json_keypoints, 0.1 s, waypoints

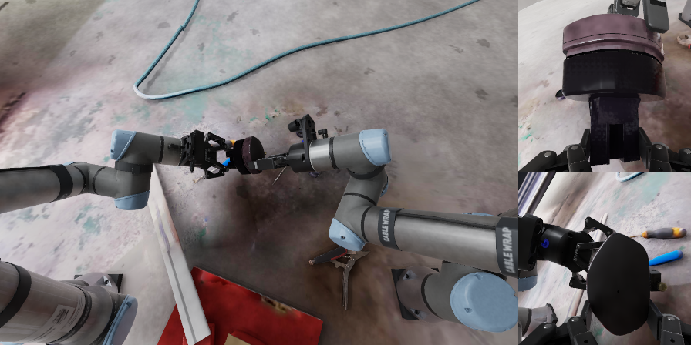R 350 -5 214, 15 81 -56, 46 -56 -69, 60. L 397 72 151, 13 -83 -54, -97 1 -25, 52. Camera 78 -1 785, 39 -1 -92, -2 -100 0
{"right": {"points": [331.8, -102.4, 281.2, 331.6, 17.5, 240.9, 368.4, -27.4, 186.1]}, "left": {"points": [381.4, 171.4, 216.9, 362.0, 72.4, 142.5, 431.9, 71.5, 160.4]}}

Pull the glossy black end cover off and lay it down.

{"right": {"points": [327.4, -129.5, 300.9, 335.9, -21.3, 246.1, 354.0, -43.6, 219.1]}, "left": {"points": [384.8, 187.9, 204.8, 385.3, 88.4, 135.9, 416.0, 88.2, 143.8]}}
